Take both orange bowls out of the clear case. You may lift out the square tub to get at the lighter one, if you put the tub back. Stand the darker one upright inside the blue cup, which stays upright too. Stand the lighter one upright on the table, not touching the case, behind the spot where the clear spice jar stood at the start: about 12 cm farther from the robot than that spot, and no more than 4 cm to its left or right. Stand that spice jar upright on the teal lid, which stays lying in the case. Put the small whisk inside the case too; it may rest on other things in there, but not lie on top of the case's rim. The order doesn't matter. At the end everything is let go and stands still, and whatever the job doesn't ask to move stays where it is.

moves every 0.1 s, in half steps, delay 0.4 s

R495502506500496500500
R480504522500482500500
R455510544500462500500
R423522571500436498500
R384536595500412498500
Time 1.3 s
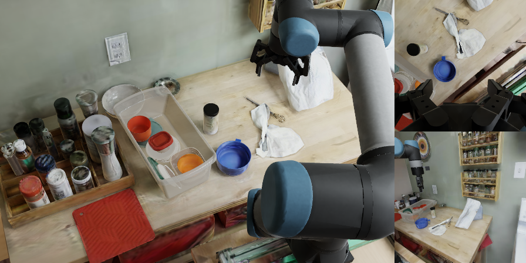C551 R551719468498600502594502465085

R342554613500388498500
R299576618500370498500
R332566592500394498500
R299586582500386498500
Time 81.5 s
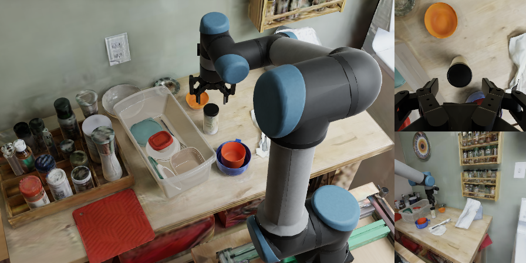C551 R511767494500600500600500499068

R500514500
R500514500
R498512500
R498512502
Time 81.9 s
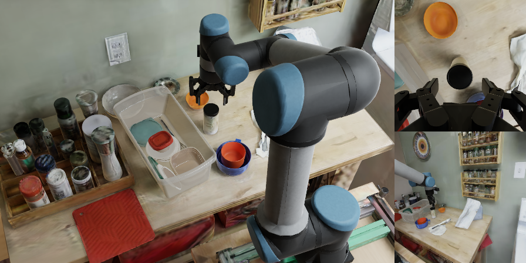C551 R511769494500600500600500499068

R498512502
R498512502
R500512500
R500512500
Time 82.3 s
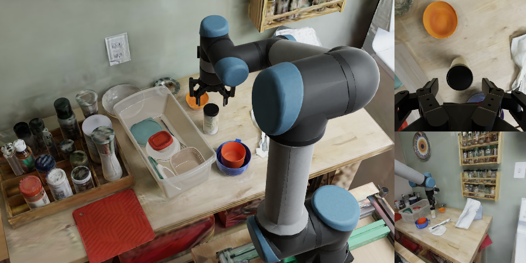C551 R511770494500600500600500499068

R500512500
R498510500
R498510500
R498508500
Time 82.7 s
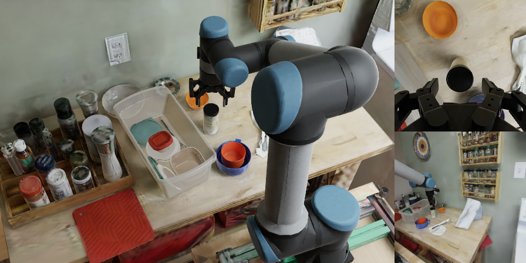C551 R511771494500600500600500499068

R500506500
R500504500
R500504500
R498504500
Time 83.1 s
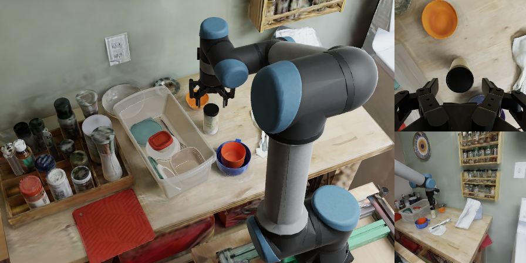C551 R511771494500600500600500499068

hold
hold
hold
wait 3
R500510500
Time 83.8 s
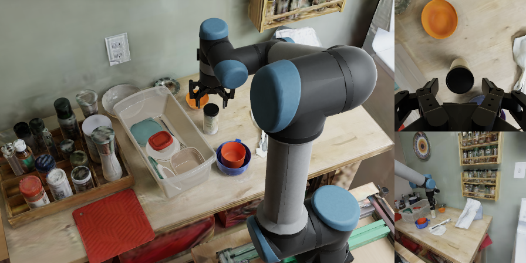C551 R510772494500600500600500499068

R502522500
R502534500
R502542500
R502548500
R502550500
R502550500
R502546500
R502540500
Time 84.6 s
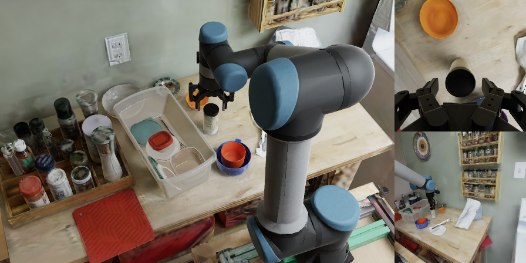C551 R510776494500600500600500499068

R502534500
R502526500
R502518500
R502512500
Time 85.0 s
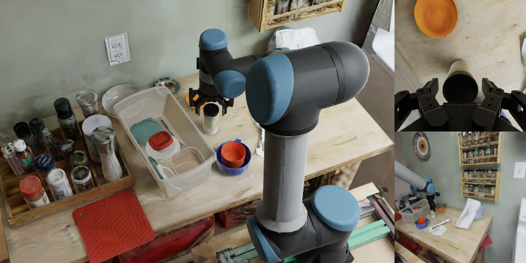C551 R510781494500600500600500500068

R502506500
R502504502500500500460
R502502502500500500460
R502500502500500500460
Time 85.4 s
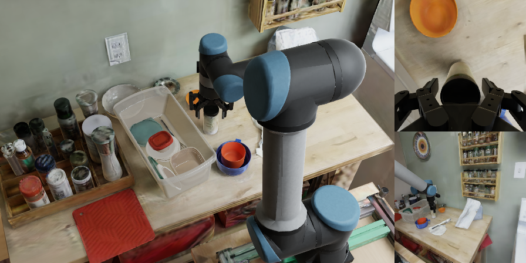C551 R510784494500600500600500500068

R502500500500500500460
R500498500500500500460
R500498500500500500460
R500498500500500500460
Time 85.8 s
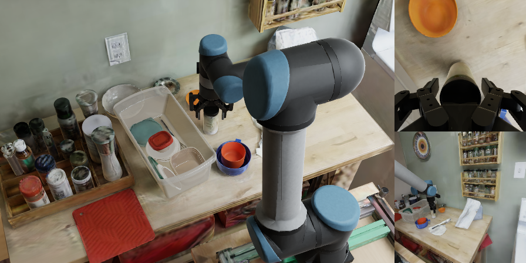C551 R510785494500600500600500500059

R500498500500500500460
hold
hold
hold
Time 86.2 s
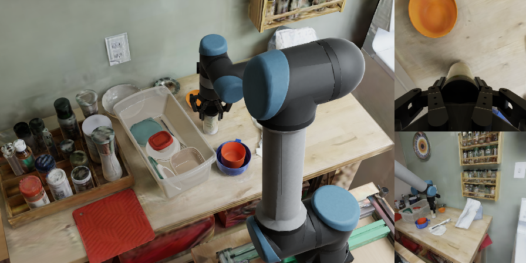C551 R510785494500600500600500500045

hold
R500486500
R500474500
R500462502
R500454502
R500450504
R500448504
R500446504
R498458504
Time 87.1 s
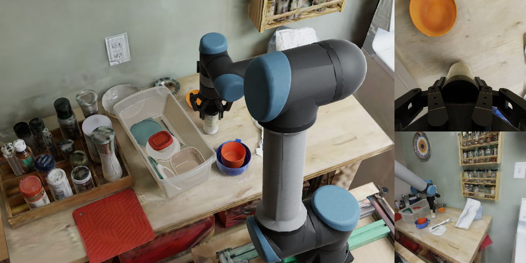C551 R511783493500600499600500500045

R498456504
R498456504
R498452504
R498450504
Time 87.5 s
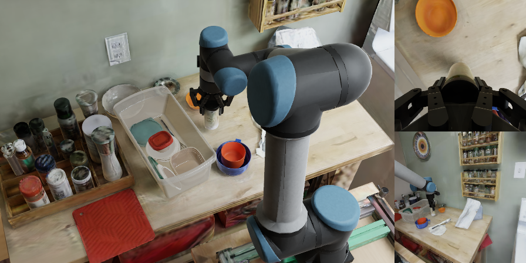C551 R511778493500600499600500500044

R498448504
R498446504
R498446504
R498458504
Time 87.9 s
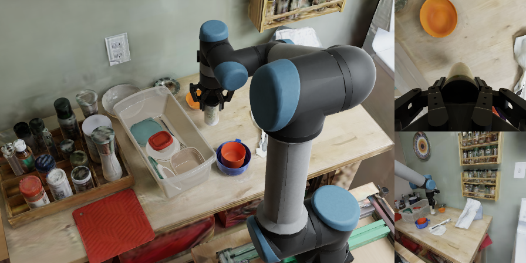C551 R511773494500600499600500500044

R498458502
R498456502
R498452502
R498450504
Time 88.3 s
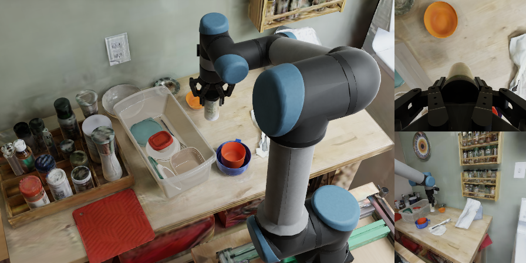C551 R511768494500600499600500500044

R498448504
R498446504
R498446504
R498456502
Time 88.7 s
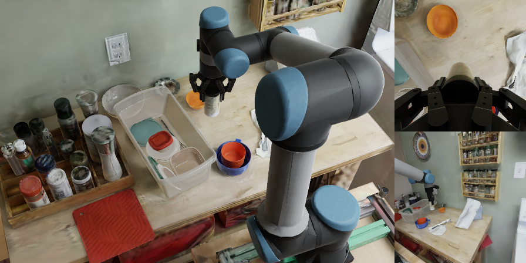C551 R511762494500600499600500500044

R498470502
R500480502
R498488502
R498492504
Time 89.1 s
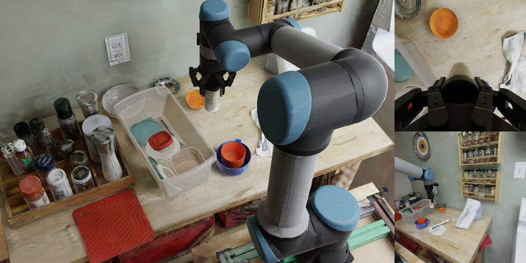C551 R511757494500600499600500500044

R498494504
R498496504
hold
hold
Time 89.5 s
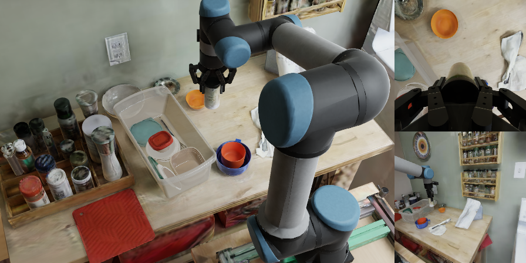C551 R511754494500600499600500500044

hold
hold
hold
R472498503500496500490
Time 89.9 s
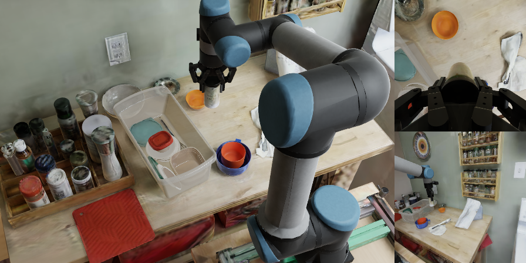C551 R510753494500600500600500500044

R399496506500484500490
R301496502500470500490
R212502483500458500490
R249504481500464498490
R231512457500462498490
R276516449498468498490
R335516457498476498490
R393514467498484500490
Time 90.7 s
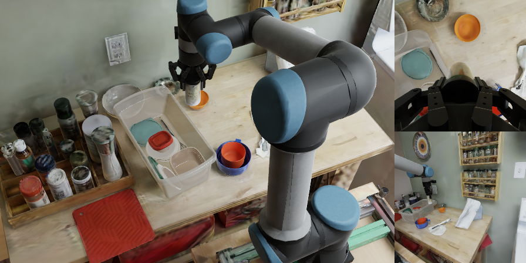C551 R491752495500600501600500510044

R442512480498492500490
R473510489
R488508495
R496508496
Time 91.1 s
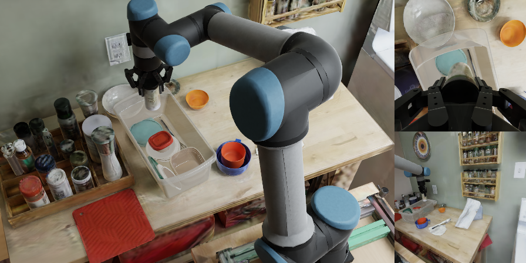C551 R464753490500600501597500523044

R498506498
R500504498
hold
hold
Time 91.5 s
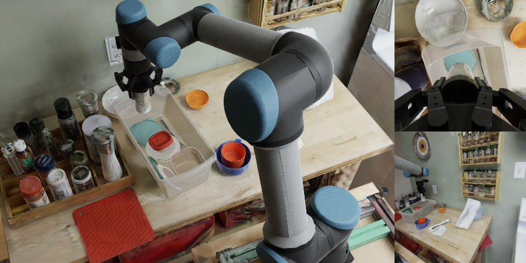C551 R459753489500600501597500525044

hold
hold
R502512500
R502524500
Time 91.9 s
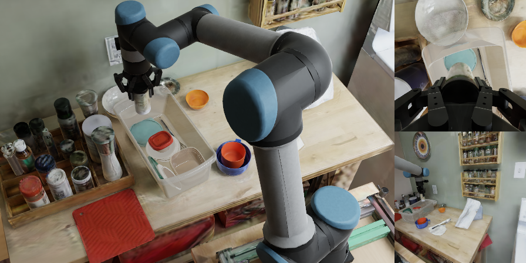C551 R458754488500600500597500526044

R502534500
R502544498
R502548498
R502552498
R502552498
R502550498
R502550498
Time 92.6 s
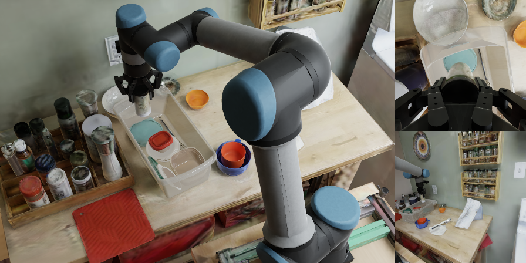C551 R458757488500600500597500526044

R502550498
R502552498
R502552498
R502552498
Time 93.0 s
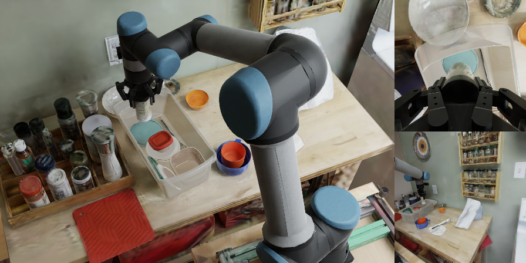C551 R458763488500600500597500525044

R502552498
R502552498
R502554498
R502554498
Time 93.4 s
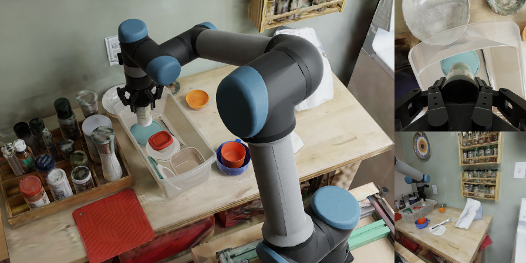C551 R458769488500600500597500525044

R502554500
R502546500
R502540500
R502530498
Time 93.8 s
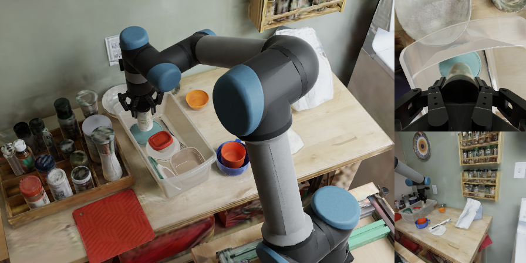C551 R458774488500600500597500525044

R502522498
R502514498
R502510498
R502506498500500500523
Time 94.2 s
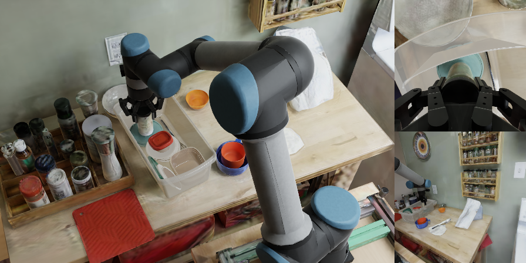C551 R458780488500600500597500525044

R502504498500500500523
R502502500500500500523
R500502500500500500523
R500500500500500500517
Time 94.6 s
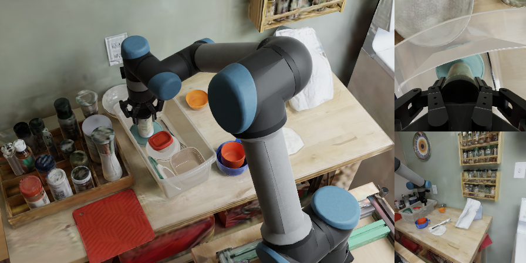C551 R458781488500600500597500525044

hold
hold
hold
hold
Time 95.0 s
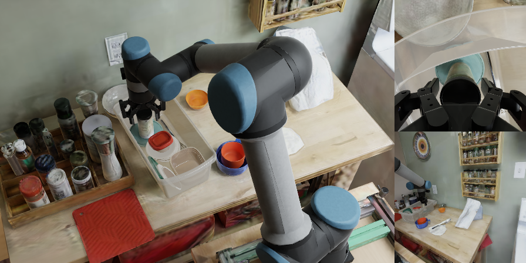C551 R459782488500600500597500525066

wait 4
R500488500
R500476502
R500464502
R500452502
R498446502
R498444502
R498442504
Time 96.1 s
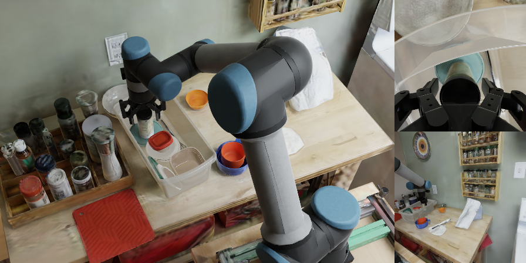C551 R459782488500600500597500525067

R498444504
R498444504502500500518
R498444504502500500518
R498442502502500500518
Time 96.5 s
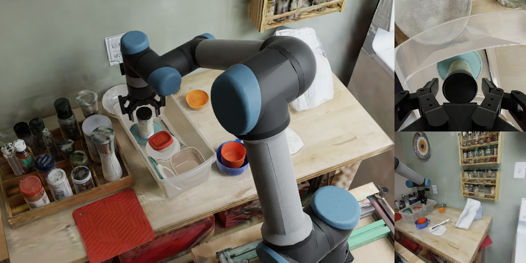C551 R459777488500600499597500525067

R498442502502500500516
R498442502
R498442502
R498442502
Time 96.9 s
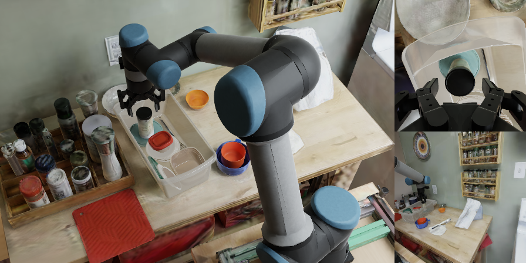C551 R459771488501600499597500525075

R498442502
R498454500
R498466500
R498478500
